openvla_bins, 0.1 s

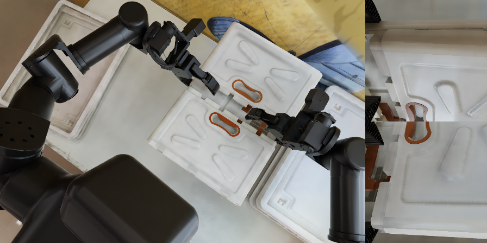R 240 16 933, -31 -4 95, 76 59 27, 105. L 75 -100 960, 55 51 66, 62 28 -73, 105. Camera 1157, 0 -19 -98

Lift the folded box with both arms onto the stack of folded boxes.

137 132 124 129 128 128 254 137 132 123 127 130 129 255
